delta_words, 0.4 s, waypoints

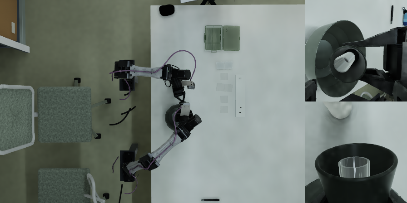R 177 1824 -87, -2 79 61, 100 3 0, 42. L 165 1760 -11, 34 56 -76, 2 -81 -59, 67. Camera 1987, -1 100 -2, 100 1 0

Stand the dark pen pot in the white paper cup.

R right 1 up 8 away 1 tipaway 1 tipright 1 close 4 L right 0 tipaway 0 open 1
